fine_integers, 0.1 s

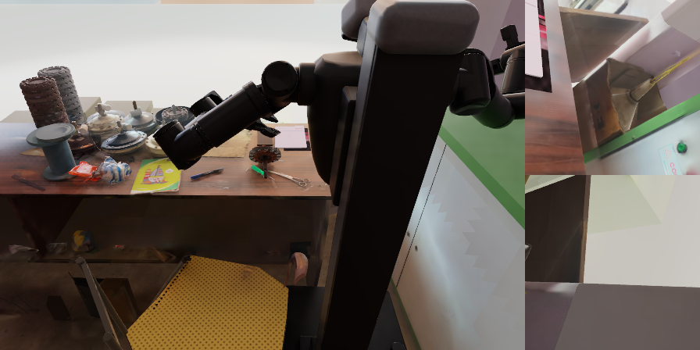R 593 -541 321, 70 42 -57, 50 -87 -3, 92. L 394 225 184, 46 -73 -50, -85 -20 -48, 48. Camera -826 238 800, 82 3 -57, 4 -100 0
59305,-54142,32080,-24920,-6437,-12870,9240,39380,22536,18371,17807,-18370,14368,4823

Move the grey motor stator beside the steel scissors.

59305,-54142,32080,-24920,-6437,-12870,9240,38449,23696,17736,17945,-18690,13902,6511
